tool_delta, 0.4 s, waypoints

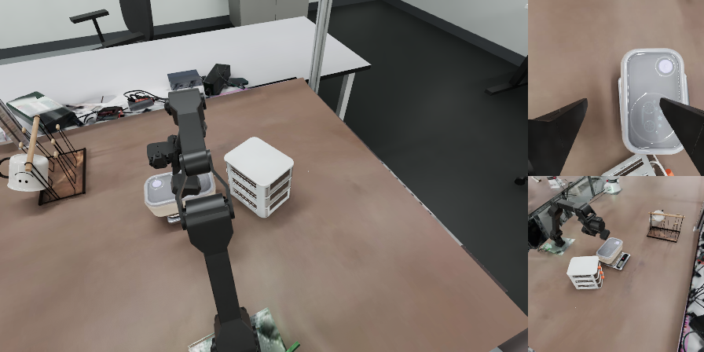R -224 566 482, -38 91 -13, -29 1 96, 86. Camera 736, 0 74 67, 100 0 0

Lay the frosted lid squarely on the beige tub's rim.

done
